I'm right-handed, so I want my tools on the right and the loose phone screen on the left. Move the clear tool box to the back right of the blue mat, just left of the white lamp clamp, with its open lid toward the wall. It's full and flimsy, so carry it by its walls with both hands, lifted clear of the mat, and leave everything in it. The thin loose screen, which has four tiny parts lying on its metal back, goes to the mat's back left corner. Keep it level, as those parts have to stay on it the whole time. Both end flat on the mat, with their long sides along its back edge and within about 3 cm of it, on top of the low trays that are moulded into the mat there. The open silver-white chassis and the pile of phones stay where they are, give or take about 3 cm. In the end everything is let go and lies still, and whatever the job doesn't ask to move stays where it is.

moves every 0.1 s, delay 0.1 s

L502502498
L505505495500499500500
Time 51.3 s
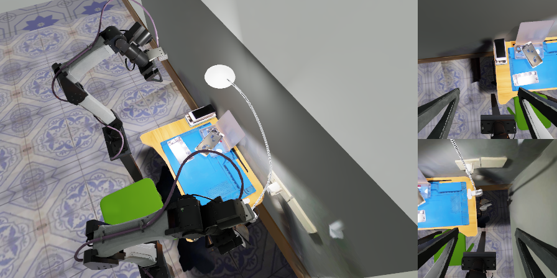C557 R514695294545588514535497406090 L445693460545587520539501408090

L511512489499496501500
L518517484499494501500
L523520480499492500500
L526521481500489499500
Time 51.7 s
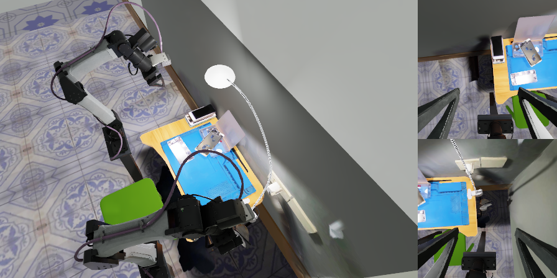C557 R514695294545588514535497406090 L449699453542589518539500408090

L525520484500487499500
L527520486500486498500
L528522486500485499500
L529524484500486499500
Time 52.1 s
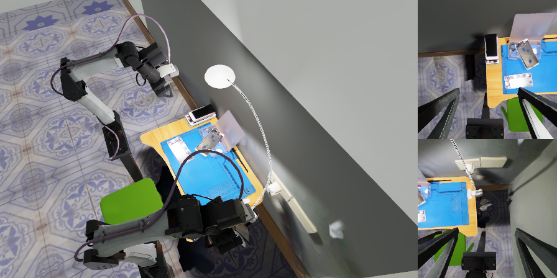C557 R514695294545588514535497406090 L457706446539590520545500411090

L530523482500486499500
L530523482500485498500
L530521482500485498500
L530521481499486497500
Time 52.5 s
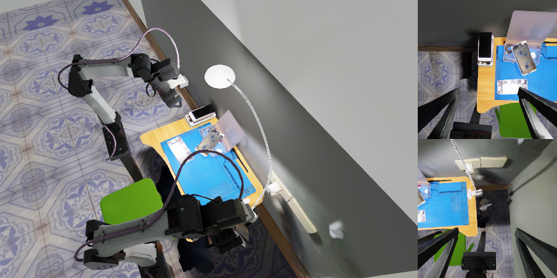C557 R514695294545588514535497406090 L466714438536591522552500415090

L530521481499486497500
L531519481499486497500
L532518480499487497500
L535515479499487496500
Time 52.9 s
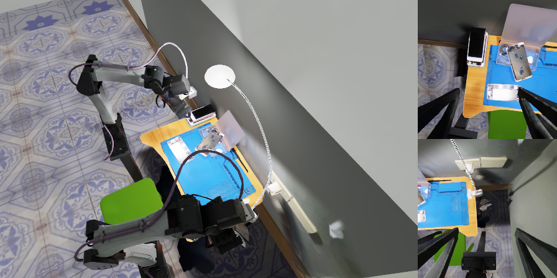C557 R514695294545588514535497406090 L473724430531592523560500420090

L536512478499487495500
L536511478499487495500
L535513478499487495500
L534515478499488496500
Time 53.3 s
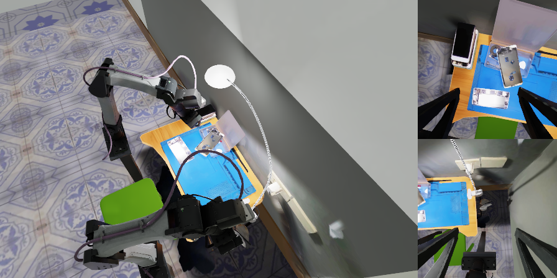C557 R514695294545588514535497406090 L484730421531592524567497425090

L523509486500490497500
L522511486500491497500
L522513484500490498500
L526517481500490498500
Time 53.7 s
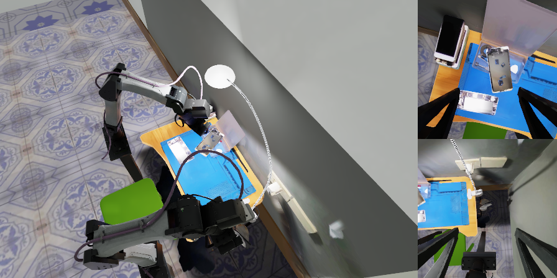C557 R514695294545588514535497406090 L491735416530592524572495431090

L523525481500491500500
L515526486500492501500
L511523491501493501500
L509515494501494500500
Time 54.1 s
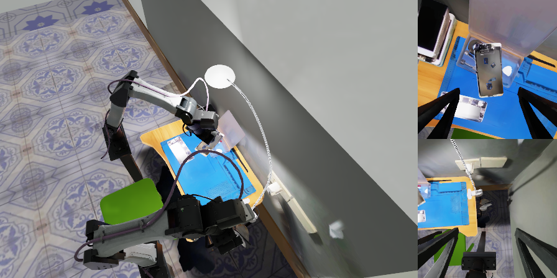C557 R514695294545588514535497406090 L496744410527593525576495435090

L507512496502495500500
L504511498502496500500
L503512499502497501500
L502512499502498501500
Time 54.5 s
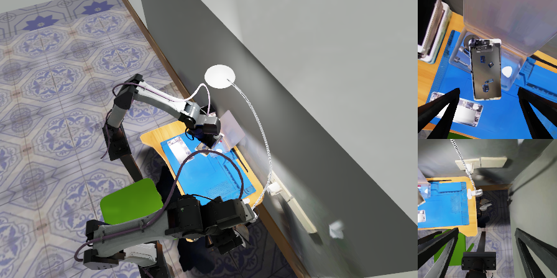C557 R514695294545588514535497406090 L497748408526593525578495438090

L501511500503498501500
L499510500503498502500
L496511501503499502500
L495513502503499503500
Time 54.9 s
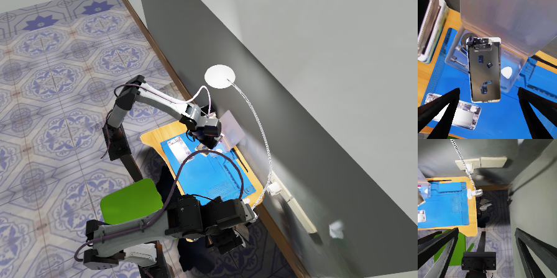C557 R514695294545588514535497406090 L498750408525593525578495438090

L494513503503499503500
L494512503503499503500
L494510503503499503500
L494509503503499503500
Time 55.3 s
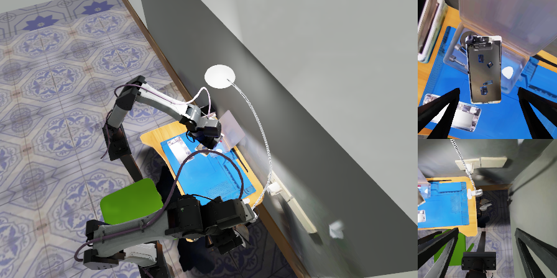C557 R514695294545588514535497406090 L498751408525593525578495438090

L495508503503499503500
L494508503503499503500
L494508503503499503500
L494508503503499503500
L494508503503499503500
L495508503503499503500
L495507502503499503500
L496506502503499503500
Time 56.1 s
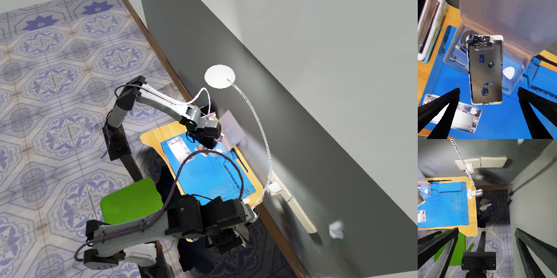C557 R514695294545588514535497406090 L497752408525593526579496438090

L496503501502499502500
L497502502
L497501502
L497501502
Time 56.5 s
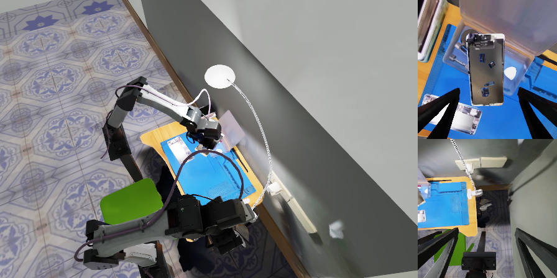C557 R514695294545588514535497406090 L497753408524593526579497439090

L497501502
L497501502
L496501502
L496501502
L497501502
L496501502
L497501502
L497503502
L497506502
L497512502
L498516502501499500500
L499515501
L500513501
L502511500
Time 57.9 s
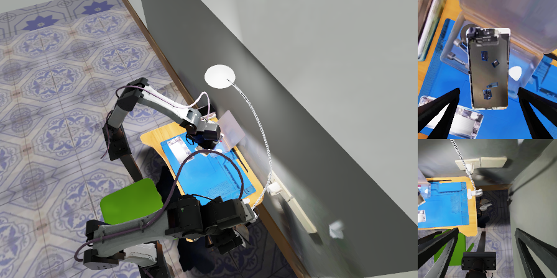C557 R514695294545588514535497406090 L496757408523594526579497439090

L502511501
L501512501
L500512501
L500510501
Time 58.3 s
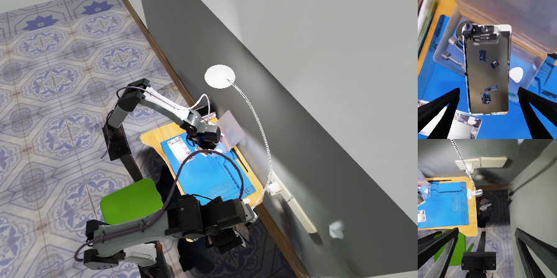C557 R514695294545588514535497406090 L497759408524593526579497439090

L500508501
L500507501
L499505501
L498505502
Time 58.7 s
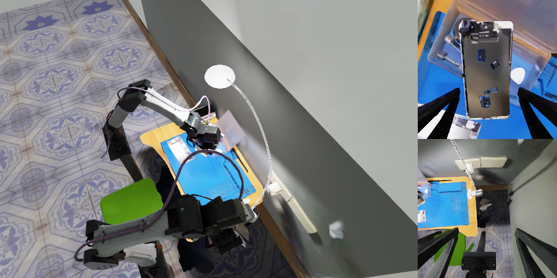C557 R514695294545588514535497406090 L497761408525593526579496439090

L498504502
L498503501
L499503501
L499503501
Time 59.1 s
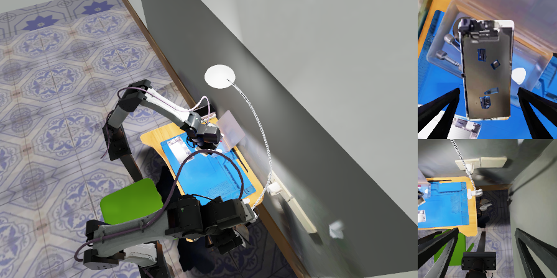C557 R514695294545588514535497406090 L497762408524593526579496439090

L499503501
L499502501
L499502501
L499502501
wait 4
L499500500500500500495
L500500500500500500495
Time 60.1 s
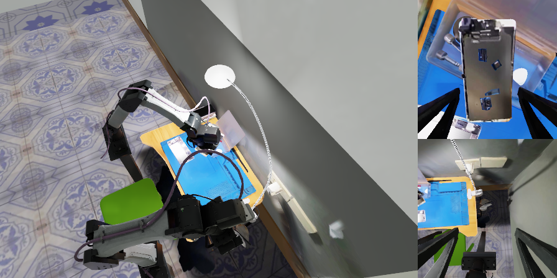C557 R514695294545588514535497406090 L497762408524593527579497439088

L500499500500500500490
L500499500500500500490
L500499500500500500490
L500499500500500500490
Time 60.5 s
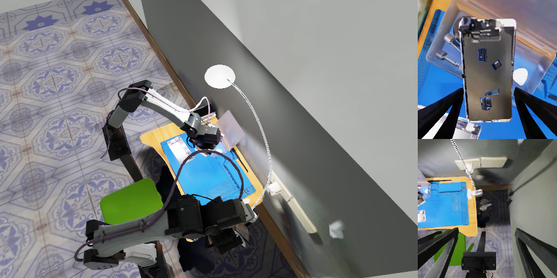C557 R514695294545588514535497406090 L497762408524593527579497439075

L500499500500500500490
L500499500500500500490
L500499500500500500490
L500499500500500500495
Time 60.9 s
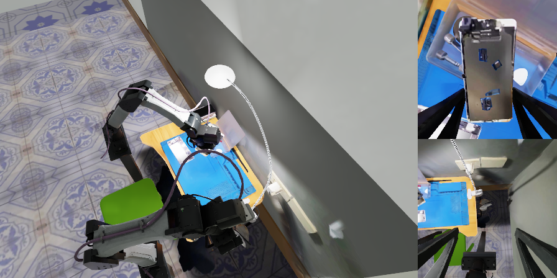C557 R514695294545588514535497406090 L497762408524593527579497439070

L500499500500500500495
L500499500500500500495
L500499500500500500505
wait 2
L503491499499500498500
L506483498499500496500
L506474498499500495500
L507465498498500494500
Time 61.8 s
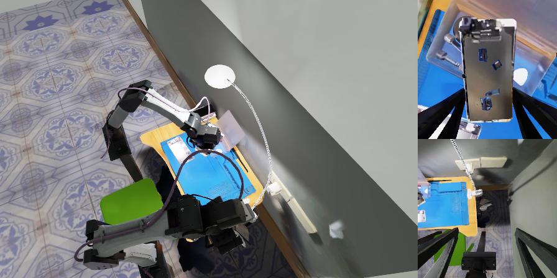C557 R514695294545588514535497406090 L497762408524593527579497439070

L505458493498502494500
L502454489498503494500
L497456479498507495500
L492463471498509497500
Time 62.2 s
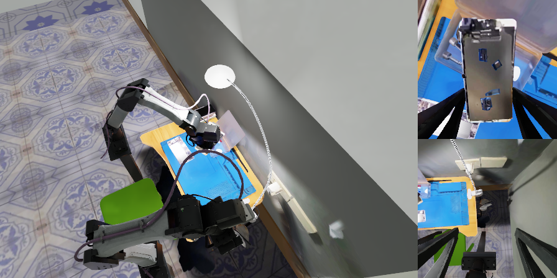C557 R514695294545588514535497406090 L497755406526593526578495438070

L487472464498512498500
L484478460498514498500
L488481469498512498500
L485488470498512499500
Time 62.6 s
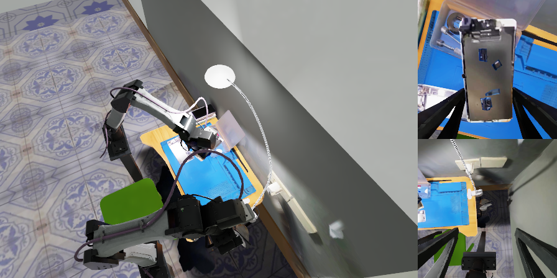C557 R514695294545588514535497406090 L492751393529593523570496428070

L484494470498513501500
L485496474498511501500
L484499469498513501500
L484503467498514501500
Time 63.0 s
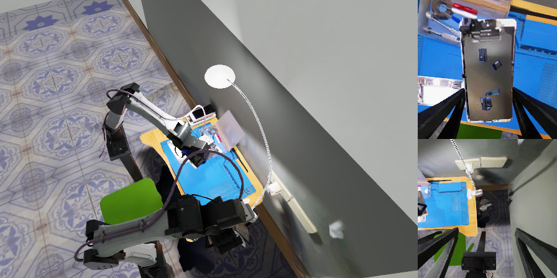C557 R514695294545588514535497406090 L487753385528594521562499421070

L487503472497512500500
L487506469497512500500
L489508470497512500500
L491508473497511500500
